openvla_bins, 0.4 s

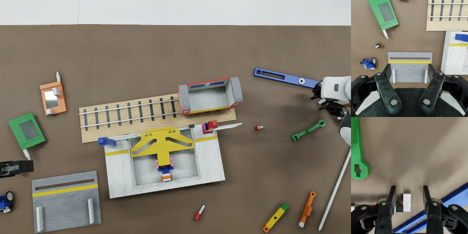R 523 -54 884, 4 10 99, -56 -82 11, 41. L -395 129 597, -1 15 99, 99 -15 3, 73. Camera 873, 1 -15 -99

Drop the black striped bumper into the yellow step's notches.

128 128 128 128 128 128 2 128 128 128 128 128 128 214
